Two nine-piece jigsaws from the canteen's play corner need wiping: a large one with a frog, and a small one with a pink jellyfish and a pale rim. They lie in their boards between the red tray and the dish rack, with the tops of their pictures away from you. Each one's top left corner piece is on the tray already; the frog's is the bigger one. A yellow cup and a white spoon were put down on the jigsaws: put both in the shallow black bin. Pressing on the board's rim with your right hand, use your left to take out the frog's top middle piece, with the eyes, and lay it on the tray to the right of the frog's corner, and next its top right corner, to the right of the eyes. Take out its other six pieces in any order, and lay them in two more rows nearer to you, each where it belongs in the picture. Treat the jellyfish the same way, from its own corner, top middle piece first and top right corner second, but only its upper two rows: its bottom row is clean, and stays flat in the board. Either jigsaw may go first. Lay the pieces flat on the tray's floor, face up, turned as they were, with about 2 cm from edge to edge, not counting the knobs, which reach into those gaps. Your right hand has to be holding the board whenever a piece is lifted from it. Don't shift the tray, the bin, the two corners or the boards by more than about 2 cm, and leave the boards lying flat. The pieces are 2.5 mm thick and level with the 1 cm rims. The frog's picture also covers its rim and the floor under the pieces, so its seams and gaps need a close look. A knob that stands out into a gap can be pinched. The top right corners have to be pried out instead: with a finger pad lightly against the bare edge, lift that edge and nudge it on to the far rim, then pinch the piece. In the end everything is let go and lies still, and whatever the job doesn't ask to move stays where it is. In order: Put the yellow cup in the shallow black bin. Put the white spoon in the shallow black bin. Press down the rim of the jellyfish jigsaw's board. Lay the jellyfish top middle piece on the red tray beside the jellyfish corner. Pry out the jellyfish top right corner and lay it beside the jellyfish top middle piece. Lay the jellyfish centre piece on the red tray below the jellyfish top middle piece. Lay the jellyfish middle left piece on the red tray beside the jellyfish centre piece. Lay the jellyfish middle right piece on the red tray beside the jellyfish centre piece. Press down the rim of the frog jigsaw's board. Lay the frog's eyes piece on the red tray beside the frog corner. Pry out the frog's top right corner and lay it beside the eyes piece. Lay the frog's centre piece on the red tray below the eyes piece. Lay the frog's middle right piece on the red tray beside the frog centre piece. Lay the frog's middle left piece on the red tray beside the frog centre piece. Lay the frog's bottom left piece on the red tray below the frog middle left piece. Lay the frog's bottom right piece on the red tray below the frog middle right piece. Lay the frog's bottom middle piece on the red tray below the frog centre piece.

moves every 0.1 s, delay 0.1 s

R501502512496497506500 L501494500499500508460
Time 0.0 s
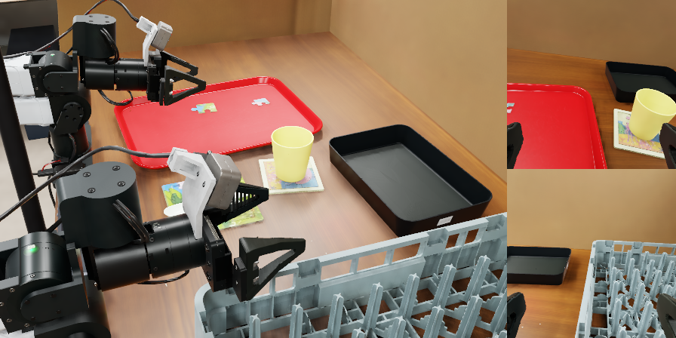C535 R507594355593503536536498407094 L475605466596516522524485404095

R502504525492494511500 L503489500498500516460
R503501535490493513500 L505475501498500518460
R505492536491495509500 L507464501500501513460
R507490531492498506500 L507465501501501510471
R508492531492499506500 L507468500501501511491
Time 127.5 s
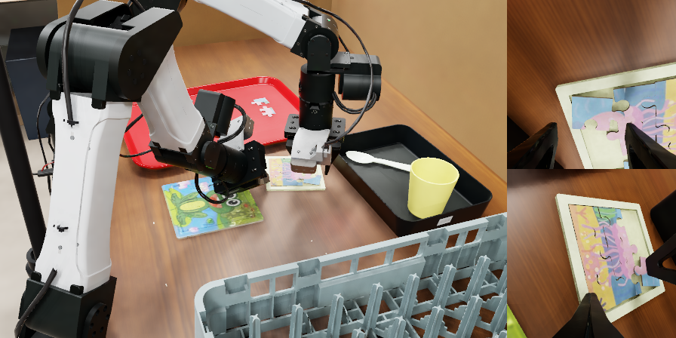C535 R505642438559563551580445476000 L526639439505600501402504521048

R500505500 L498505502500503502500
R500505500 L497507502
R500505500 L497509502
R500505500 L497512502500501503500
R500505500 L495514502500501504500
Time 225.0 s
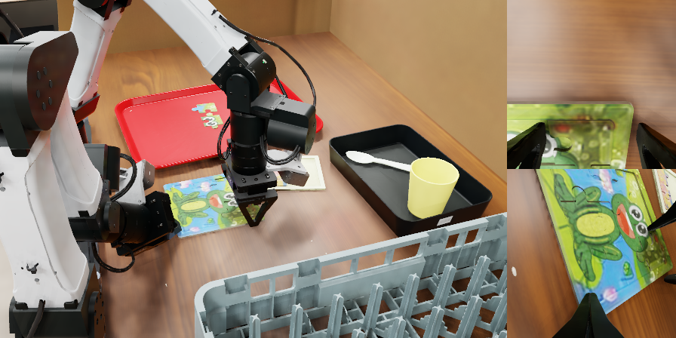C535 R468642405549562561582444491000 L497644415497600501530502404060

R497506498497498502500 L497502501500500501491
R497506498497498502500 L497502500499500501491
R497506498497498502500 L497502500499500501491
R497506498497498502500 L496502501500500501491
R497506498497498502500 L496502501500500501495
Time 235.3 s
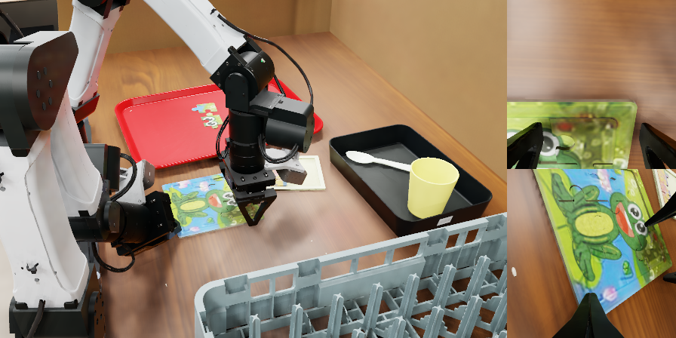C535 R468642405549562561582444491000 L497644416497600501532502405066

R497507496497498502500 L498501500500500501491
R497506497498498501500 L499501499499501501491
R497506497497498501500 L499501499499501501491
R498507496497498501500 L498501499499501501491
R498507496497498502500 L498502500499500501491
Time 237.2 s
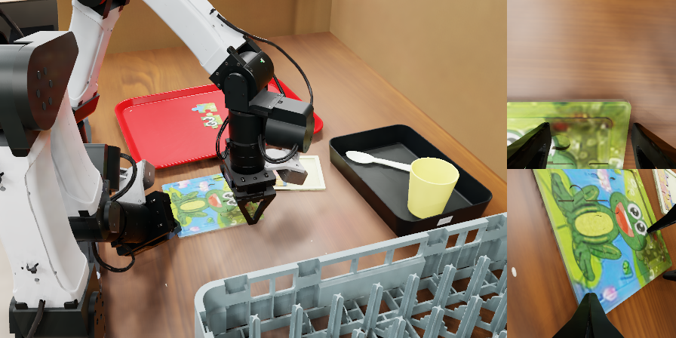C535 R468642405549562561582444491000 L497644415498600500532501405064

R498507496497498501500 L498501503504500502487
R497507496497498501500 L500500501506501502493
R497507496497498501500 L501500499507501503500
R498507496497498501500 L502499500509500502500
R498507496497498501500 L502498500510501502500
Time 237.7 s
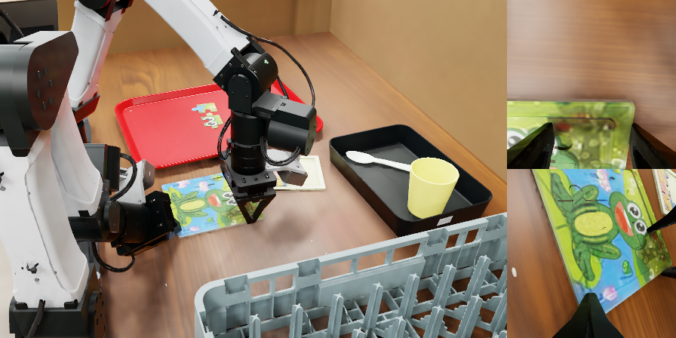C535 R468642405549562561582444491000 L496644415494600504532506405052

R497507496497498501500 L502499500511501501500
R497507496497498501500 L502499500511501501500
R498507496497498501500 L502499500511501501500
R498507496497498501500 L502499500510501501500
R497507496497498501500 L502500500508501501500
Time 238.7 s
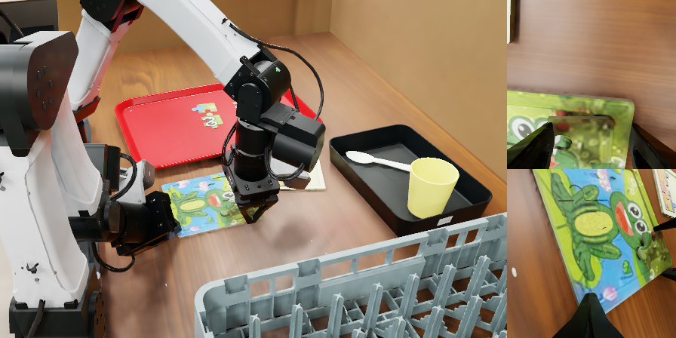C535 R468642405549562561582444491000 L496644415490598517532519407052

R498507496497498502500 L502501501503501499500
R498507496497498501500 L502501501
R497507496497498501500 L502501501
R497507496497498502500 L502501501
R498507496497498501500 L502501501502503500500
R497506497497498501500 L502501501502505500500
R498507496497498501500 L503501502502508500500
R498506497497498501500 L503501502502511500500
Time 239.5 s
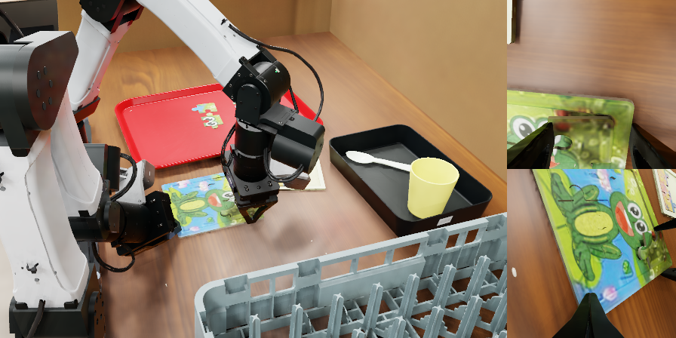C535 R468642405549562561582444491000 L497643415491598518531520407052

R498507496497498501500 L504501502502514500500
R497507496497498501500 L504501503502516500500
R497507496497498502500 L504502503501516500500
R498507496497498501500 L502501503501516500500
R498506496497498501500 L502502503498514500500
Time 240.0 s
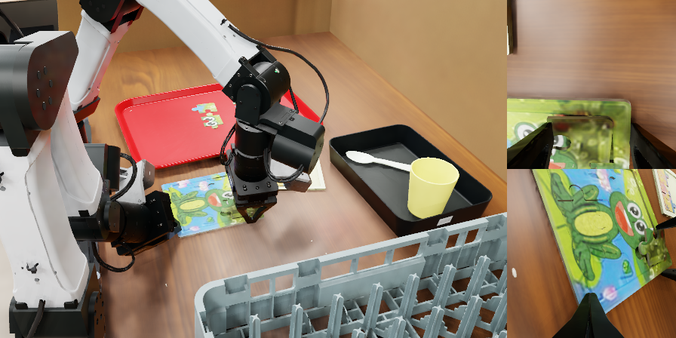C535 R467642405549562561582444492000 L497643416492598520521521405053

R498507495497499501500 L501503503495512499500
R498507496497499501500 L500503503493509499500
R498506496497499501500 L499503502492507500500
R498506496497499501500 L499503502494506501500
R498506496498499501500 L498502502496506502500
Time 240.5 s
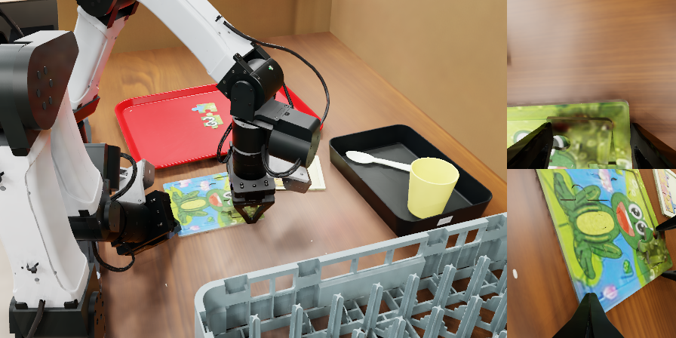C535 R467642405549562561582444492000 L498644416496599515516515402054

R498506496498499501500 L498502502497505501500
R498506496497499501500 L499502502497505501500
R498507495497499501500 L498502502498505501500
R498505497 L498502502498505501500
R498506496498499501500 L498502502498505501500
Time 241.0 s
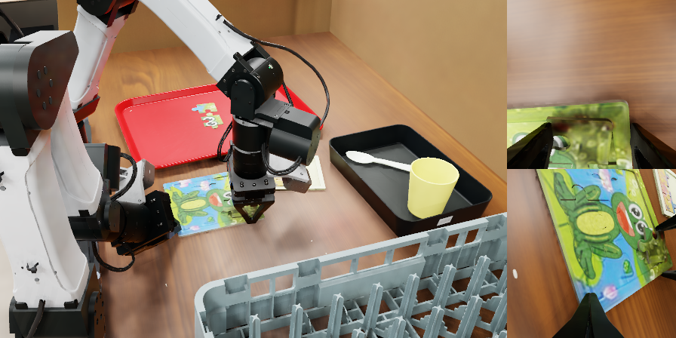C535 R467642405549562561582444492000 L498644416496599514515514402054

R498506496498499501500 L498502502498505501500
R498506496497499501500 L498502502498504501510
R498506495497499501500 L498502502498504501510
R498505497 L498502501498504501507
R498506496 L498502499498503501500
R498506496 L498502498498502501500
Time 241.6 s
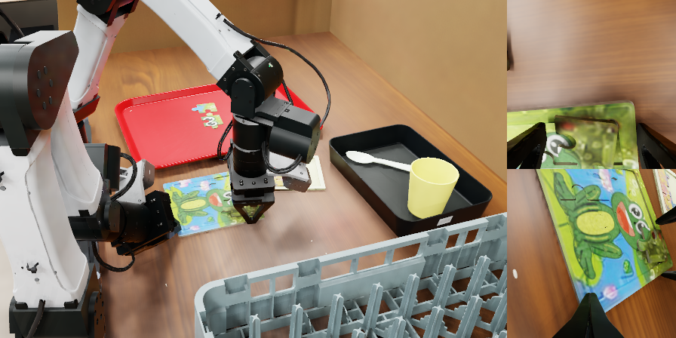C535 R467642405549562561582444492000 L498644417496599514512515402063

R498506496498499501500 L498502498498502501500
R498506496498499501500 L502490497496501497500
R498506496497499501500 L506478495494501494500
R498507495497499501500 L508469494493502491500
R498506496 L510461492492502489500
R498506496498499501500 L511460492492502489500
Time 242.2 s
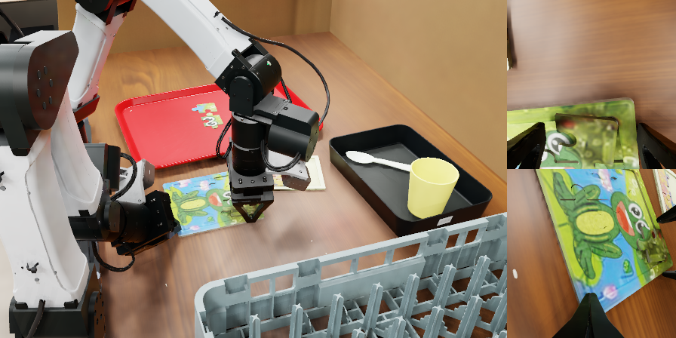C535 R467642405549562561582444492000 L498641417499599513512513402064

R498506496498499501500 L510465493492501490500
R498506496497499501500 L508474494496525495500
R498507495497499501500 L506479494498548498500
R498506496 L506480494500567500500
R498506496498499501500 L506480494501577501500
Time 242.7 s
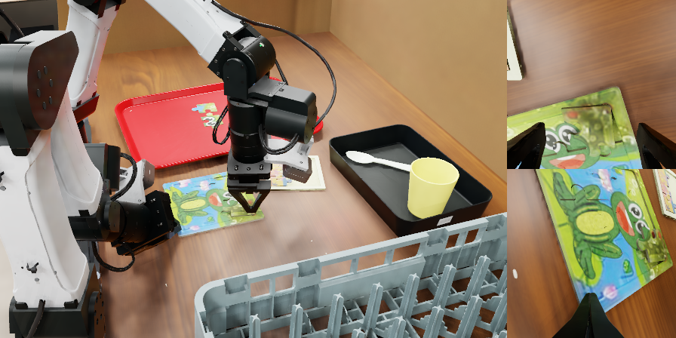C535 R467642405549562561582444492000 L499637416503599512481512403064

R498506496498499501500 L505482495499565500500
R498506496497499501500 L503483495497551499500
R498507495497499501500 L500485496495539498500
R498505496 L499486496494532497500
R498506496498499501500 L499486496493529497500
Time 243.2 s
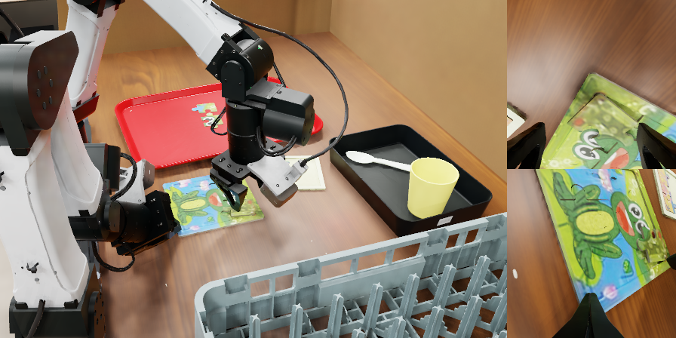C535 R467642405549562561582444492000 L496639417503599512426511433064

R498506496498499501500 L499487496493528498500
R498506496497499501500 L499489496493527498500
R498507495497499501500 L499489495492526498500
R498506496 L502487495492519497500
R498506496498499501500 L503486494492517496500
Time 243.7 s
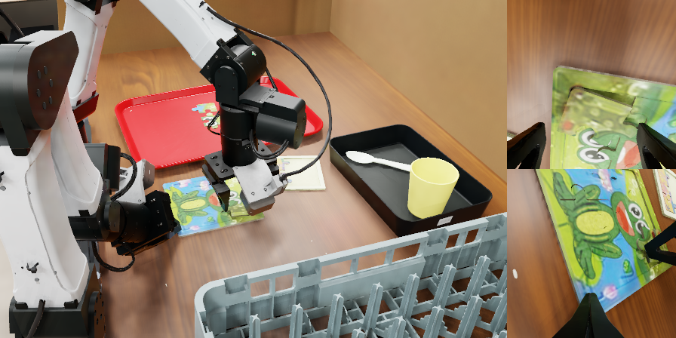C535 R467642405549562561582444492000 L493642419502600510409505458064

R498506496498499501500 L503486494492516496500
R498506496497499501500 L502487494492517497500
R498507495497499501500 L504486494492513496500
R498506496498499501500 L504486493492516496500
R498506496498499501500 L504486493492519497500
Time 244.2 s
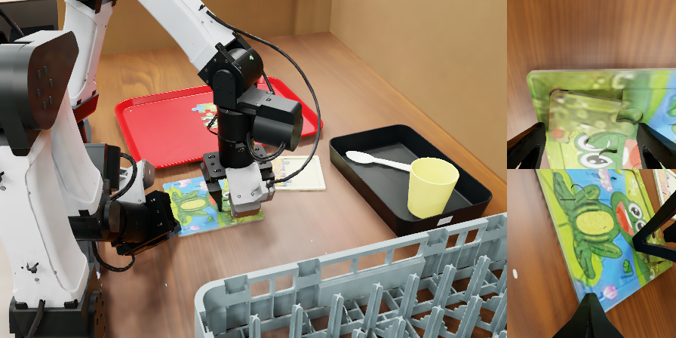C535 R467642405549562561582444492000 L492643419501600508404503473064

R498506496497499501500 L504486493493516497500
R498507495497499501500 L505486494493510497500
R498506496 L505485494493506496500
R498506496498499501500 L505485494493503496500
R498506496498499501500 L505485493493502496500
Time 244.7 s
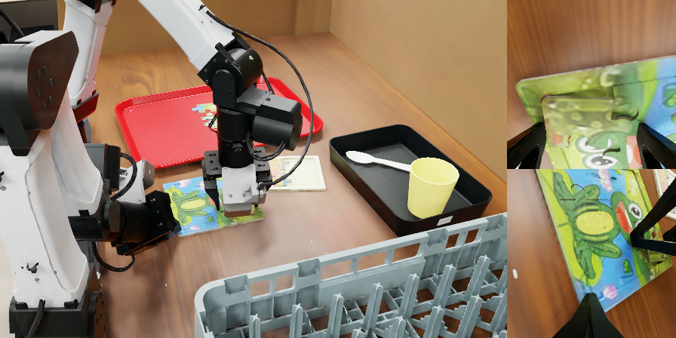C535 R467642405549562561582444492000 L491644419501600506401502486064

R498506496497499501500 L506485493493501496500
R498507495497499501500 L506486494494501496500
R498506496 L504490495496501497500
R498506496498499501500 L502495497
R498506496498499501500 L501499499
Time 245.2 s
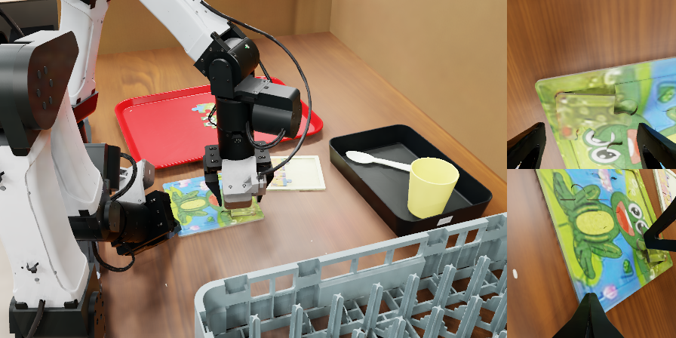C535 R467642405549562561582444492000 L492640418504600501401504487064

R498506496497499501500
R498507495497499501500
R498506496
R498506496498499501500 L501501501
R498506496498499501500 L501501503501500501500
R498506496497499501500 L501502503
R498507495497499501500 L501502502
R498506496498499501500 L499506501501501502500
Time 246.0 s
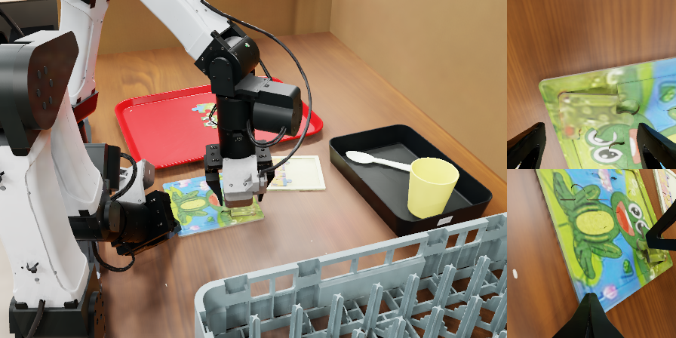C535 R467642405549562561582444492000 L493640418504600500401504487064

R498506496498499501500 L498509501502501503500
R498506496497499501500 L498509501502501503500
R498507495497499501500 L497512502502500504500
R498506496 L496515502503500505500
R498506496498499501500 L495517503503500506500
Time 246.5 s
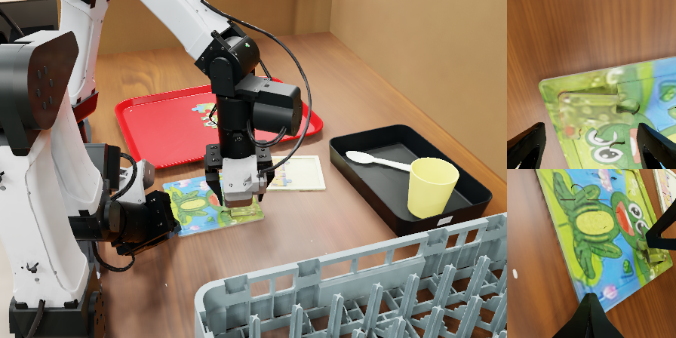C535 R467642405549562561582444492000 L493640418504600500401504488064

R498506496498499501500 L495516502503500505500
R498506496497499501500 L497512502502500504500
R498507495497499501500 L497510502502500504500
R498506496 L497510501502500504500
R498506496498499501500 L497510502502500504500
R498506496498499501500 L498510501502500503500
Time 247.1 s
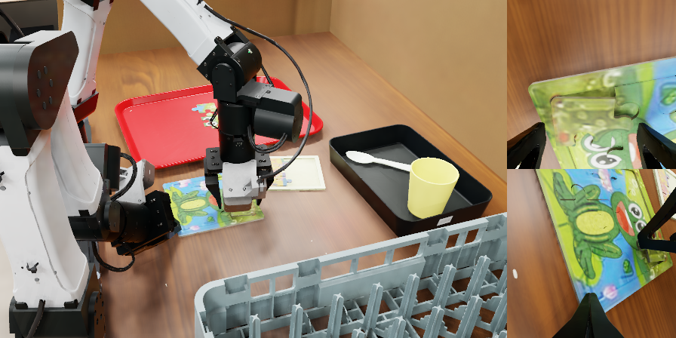C535 R467642405549562561582444492000 L492643418501600501401501488064

R498506496497499501500 L500506501
R498507495497499501500 L500503500
R498506496 L501503500
R498506496498499501500 L501503500
R498506496497499501500 L500503500
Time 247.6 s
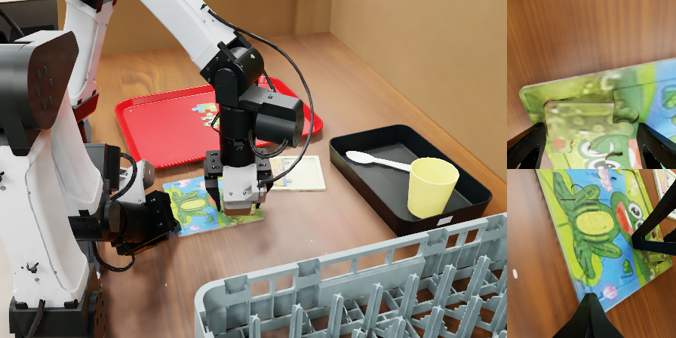C535 R467642405549562561582444492000 L492644418500600502401500488064

R498506496497499501500 L499503501
R498505496 L499502501
R498505496 L499503501501500501485
R498506496 L499503501501500501485
R498505496 L498503501500500501493
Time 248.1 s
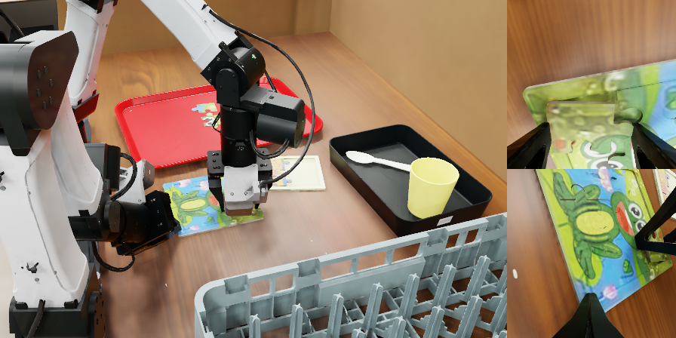C535 R467642405549562561582444492000 L492644418500600502401501488054

R498506496498499501500 L497502501500500501495
R498506496 L497502501500500501495
R498506496497499501500 L497502501500500501495
R498506495497499501500 L501490499499500497505
R498505496 L505477497497500493500
R498506496 L508467496496500490500
R498506496 L510457495494500487500
R498506496 L511456495494500486500
R498506496 L509460496495500488500
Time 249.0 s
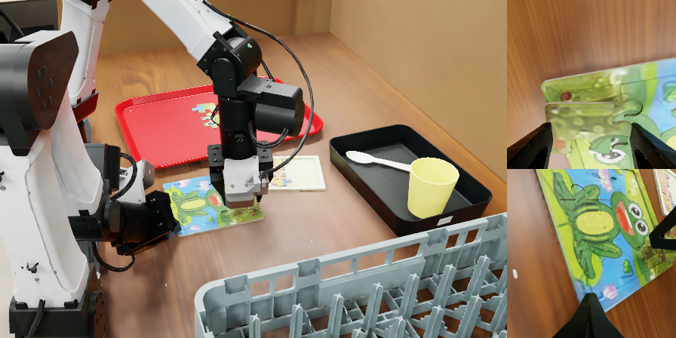C535 R467642405549562561582444492000 L494637418507600499401507488054

R498506496 L505472497496500491500
R498506496 L503479498497500494500
R498506496498499501500 L502482498498500495500
R498506496 L503482498498500495500
R499506496497499501500 L503482498498500495500
R498507495497499501500 L503482498498500494500
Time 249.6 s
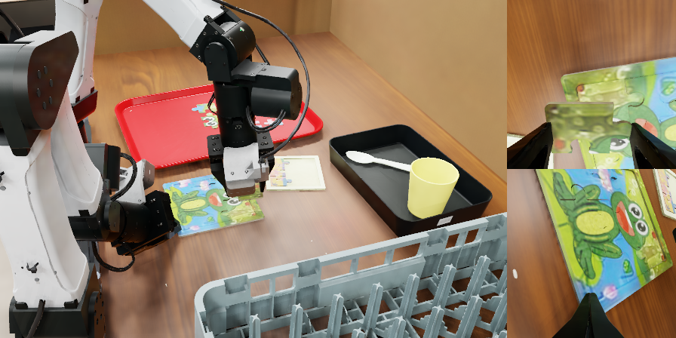C535 R467642405549562561582444492000 L495634417511599498401510487054

R498506496 L503484498498500495500
R498506496498499501500 L501490500499500497500
R498506496497499501500 L500497501
R498506496497499501500
R498506496
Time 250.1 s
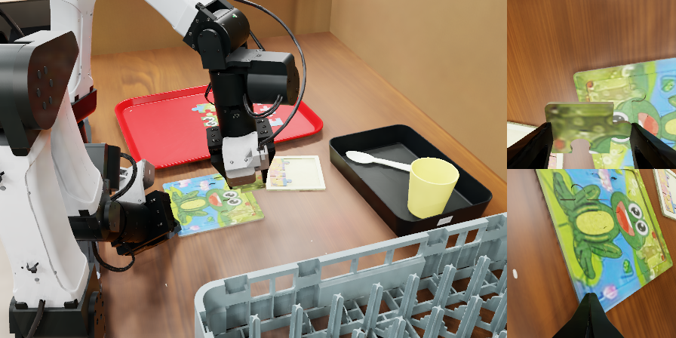C535 R467642405549562561582444492000 L496630417515599496402514487054

R498506496 L497498513501498500500
R498506496 L494496525502497499500
R498506496498499501500 L493495537502497499500
R498506496498499501500 L493494543503497498500
R498506496497499501500 L493497542503498499500
R498506495497499501500 L492499542503499499500
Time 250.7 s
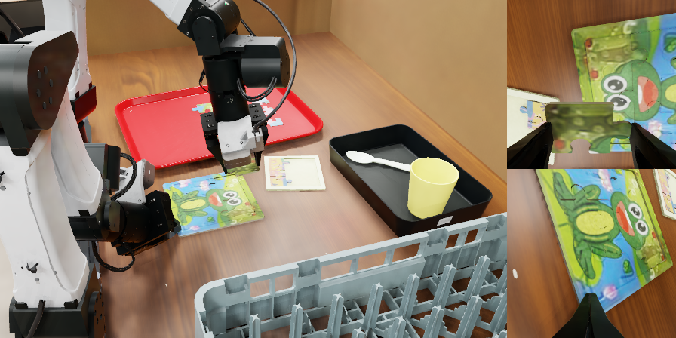C535 R467642405549562561582444492000 L493628430516599498403516481054

R498506496 L492500543503500500500
R498506496498499501500 L492501541503500500500
R498506496498499501500 L493500541503501499500
R498506496497499501500 L492501541503501499500
R498507495497499501500 L493501540503501499500
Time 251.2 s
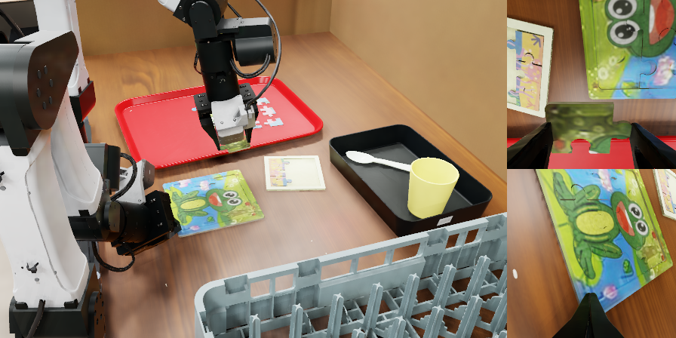C535 R467642405549562561582444492000 L488628448516599502404516477054

R498506496 L494501540503501499500
R498506496498499501500 L494501541503501499500
R498506496498499501500 L494500540503501498500
R498506496497499501500 L494502540503501498500
R498507495497499501500 L494504541503501499500
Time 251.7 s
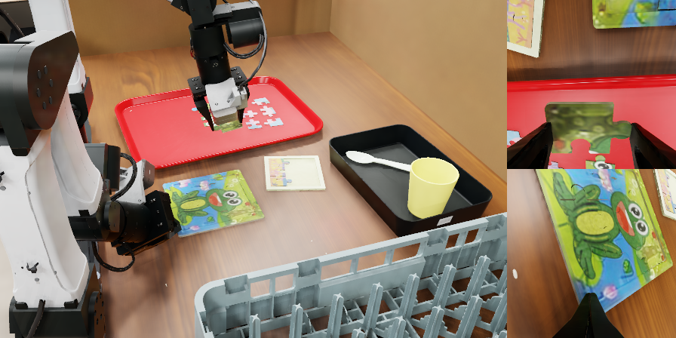C535 R467642405549562561582444492000 L485628465517598506405518473054

R498506496 L493505540
R498506496498499501500 L494506534502501499500
R498506496498499501500 L495508529502501499500
R498506496497499501500 L495517515500502503500
R498507495497499501500 L494524505498502507500
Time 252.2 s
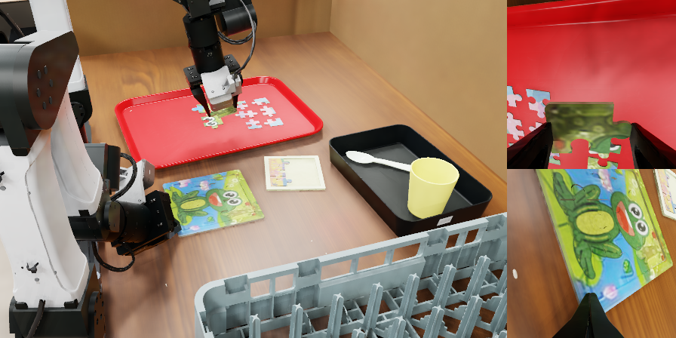C535 R467642405549562561582444492000 L482629479519598510407521471054

R498506496 L496523500497502508500
R498506496498499501500 L494524499496501508500
R498506496498499501500 L495522499497501507500
R498506496497499501500 L495522499496501507500
R498507495497499501500 L495520499497501507500
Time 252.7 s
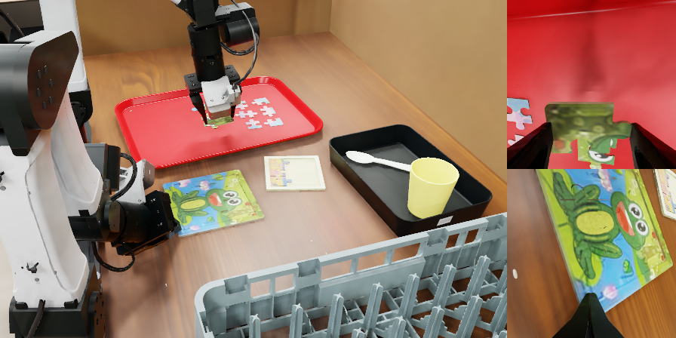C535 R467642405549562561582444492000 L480635478511599507405512472054

R498506496 L496518499497500506500
R498506496498499501500 L496516499497500505500
R498506496498499501500 L496516498497500505500
R498506496497499501500 L496516498497500505500
R498507495497499501500 L497514499497500504500
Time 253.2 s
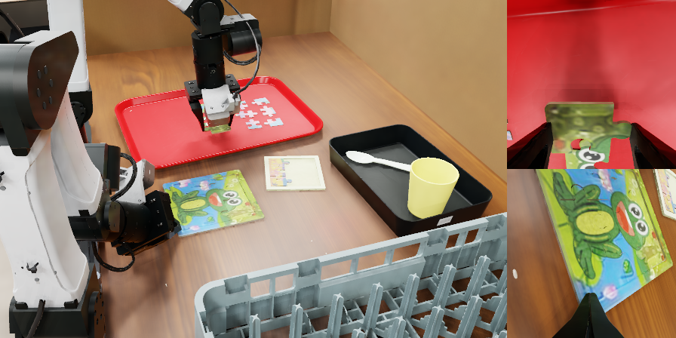C535 R467642405549562561582444492000 L479639478505600505404506472054

R498505496 L497512499498500504500
R498506496498499501500 L498512499498500503500
R498506496498499501500 L498511499498500503500
R498506496497499501500 L498510499498500503500
R498507495497499501500 L499509499498500502500
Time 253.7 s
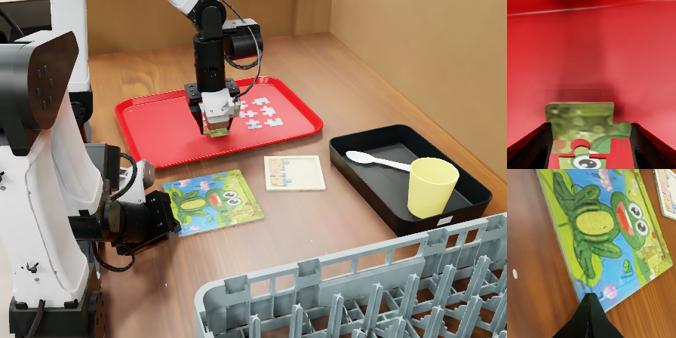C535 R467642405549562561582444492000 L478641478503600504404504471054

R498506496 L499509499
R498506496498499501500 L499509499
R498506496498499501500 L499509499
R498506496497499501500 L499507499
R498507495497499501500 L499504499
R498506496 L500502499
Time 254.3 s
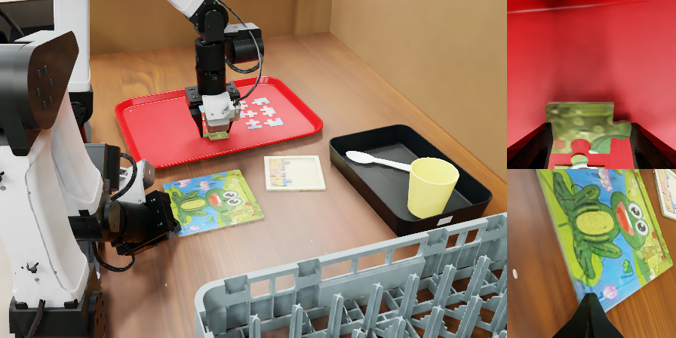C535 R467642405549562561582444492000 L478643478501600503404502471054

R498506496498499501500
R498506496498499501500
R498506496497499501500
R498507495497499501500
R498506496498499501500
R498506496498499501500 L499502500500500501500
R498506496497499501500 L498503500500500502500
R498507495497499501500 L498504500
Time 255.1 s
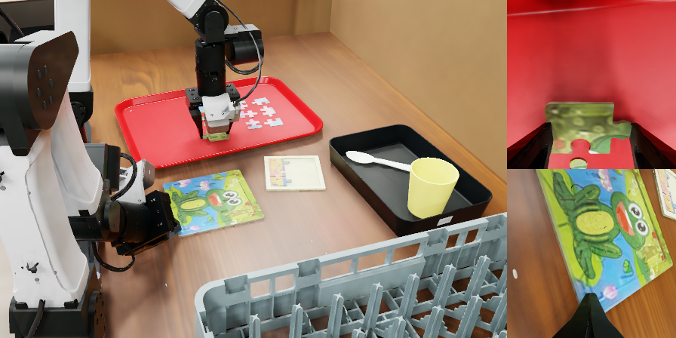C535 R467642405549562561582444492000 L478644477500600502404501471054

R498506496 L498504500500500502500
R498506496498499501500 L498503500500500502514
R498506496498499501500 L498503500500500502511
R498506496497499501500 L498503500500500502505
R498507495497499501500 L498503500
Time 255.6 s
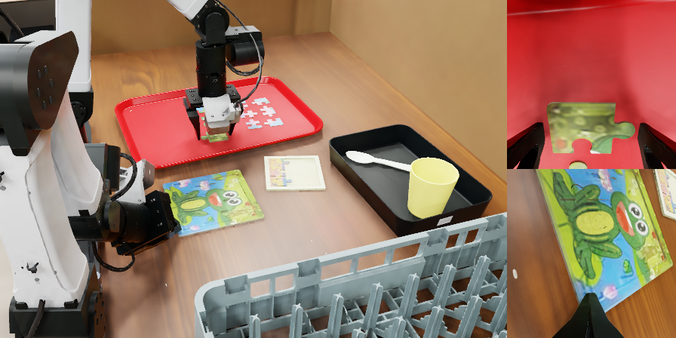C535 R467642405549562561582444492000 L478644477500600502404501471065

R498506496 L498503500
R498506496498499501500 L498503500
R498506496498499501500 L503490502502500497500
R498506496497499501500 L508477504504500492500
R498507495497499501500 L511467505505500488500
R498506496 L513460506506500485500
R498506496498499501500 L510465505506500487500
R498506496497499501500 L507472503505500490500
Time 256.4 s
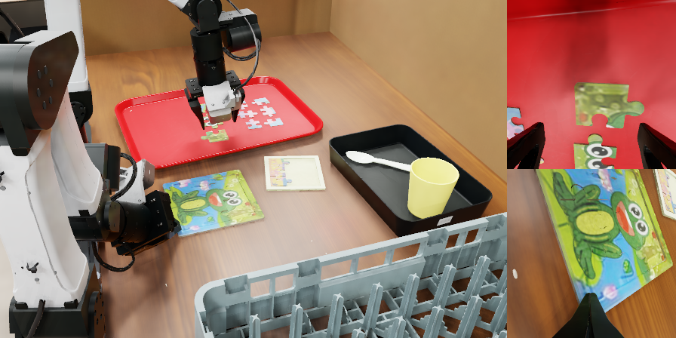C535 R467642405549562561582444492000 L481636479511599506405512472065

R498506496497499501500 L505481496502492494500
R498506496 L504488488499484497500
R498506496 L504491479497476498500
R498506496498499501500 L505491472497472498500
R498506496498499501500 L505490470497469498500
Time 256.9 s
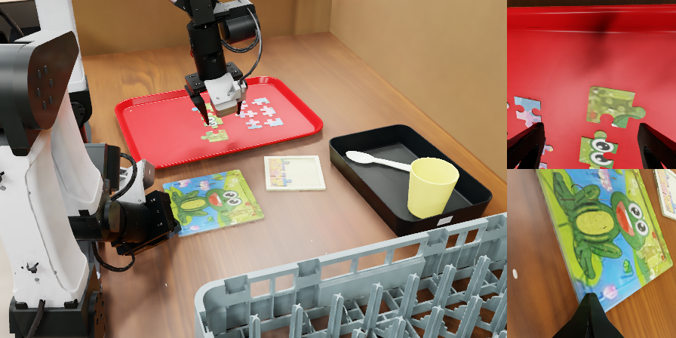C535 R467642405549562561582444492000 L483632473515599506411516458065

R498506496497499501500 L505490471498467499500
R498506495497499501500 L506490472498466498461
R498506496 L508489473498465498461
R498506496498499501500 L509489473498465498483
R498506496498499501500 L511489473498465497500
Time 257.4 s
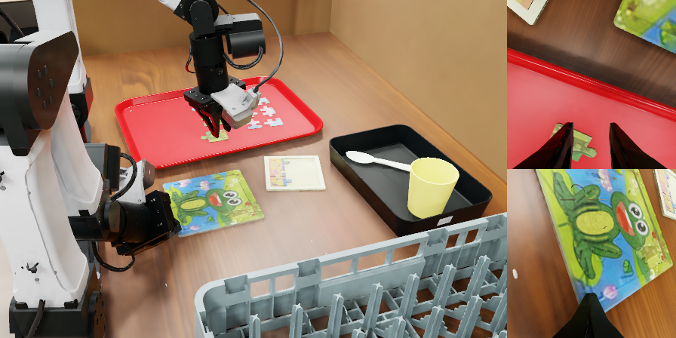C535 R467642405549562561582444492000 L483632459510599504430510429026

R498506496497499501500 L513490473498465497500
R498507495497499501500 L511492472498465498500
R498506496 L512492472498466499500
R498506496498499501500 L511492471498466499500
R498506496498499501500 L512492471498466498500
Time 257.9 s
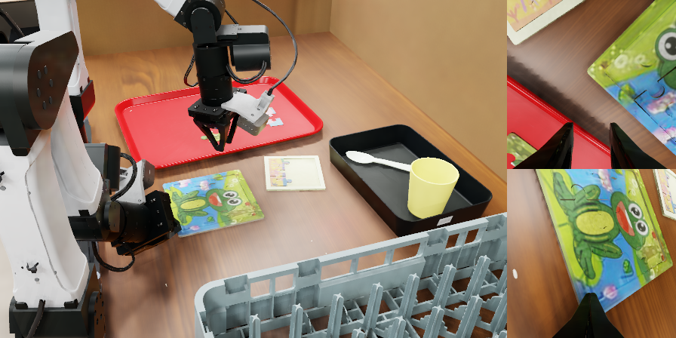C535 R467642405549562561582444492000 L486632446507600503460505409026

R498506496497499501500 L511492470498466498500
R498507495497499501500 L511495470497466498500
R498506496498499501500 L511499469497466498500
R498506496498499501500 L510503470496467498500
R498506496497499501500 L511504472496471498500
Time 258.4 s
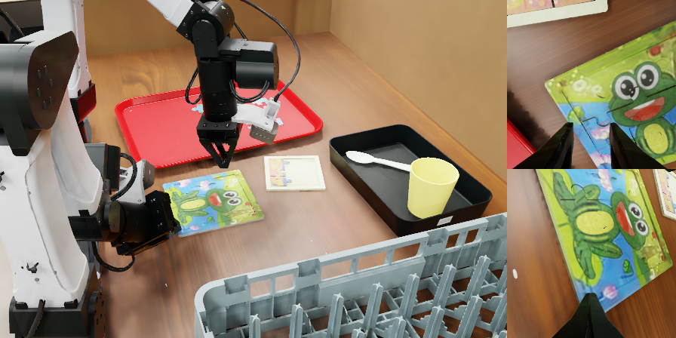C535 R467642405549562561582444492000 L487634435504600501491502400026

R498507495497499501500 L512503476497475497500
R498506496498499501500 L511499484498482497500
R498506496498499501500 L510498486498481497500
R498506496497499501500 L511498486497480497500
R498507495497499501500 L511498486497481497500
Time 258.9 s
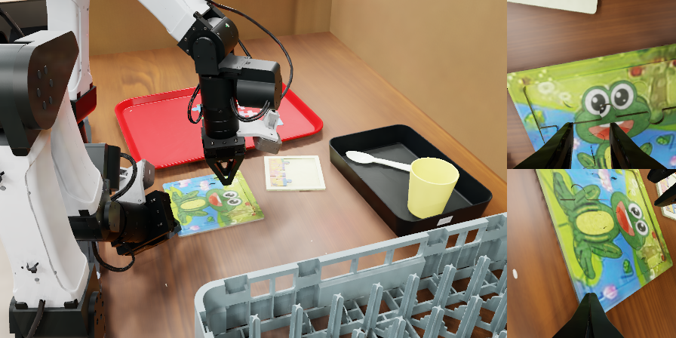C535 R467642405549562561582444492000 L488637429503600499517499401026

R498505496 L509499490499486498500
R498506496498499501500 L507500493500491499500
R498506496498499501500 L507501494501495499500
R498506496497499501500 L507501495501497499500
R498507495497499501500 L507500495
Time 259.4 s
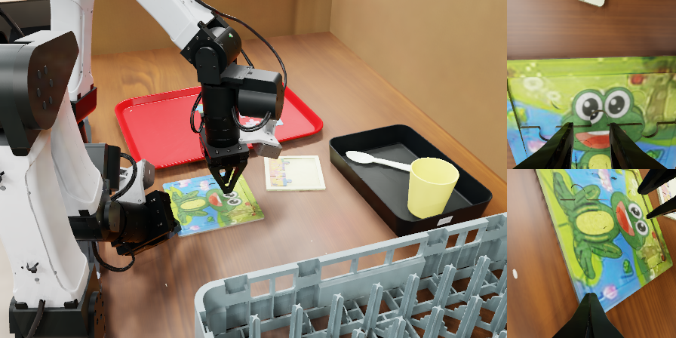C535 R467642405549562561582444492000 L487641427500600499530499404026

R498505496 L508497496
R498506496498499501500 L508495496
R498506496 L507495496
R498506496497499501500 L507495496
R498507495497499501500 L507495496
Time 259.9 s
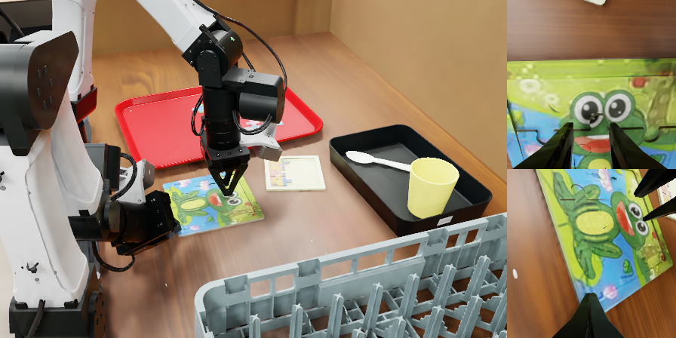C535 R467642405549562561582444492000 L487641427500600499530499405026

R498506496 L507495496
R498506496498499501500 L506496498
R498506496498499501500 L503498500
R498506496497499501500 L502499501
R498507495497499501500
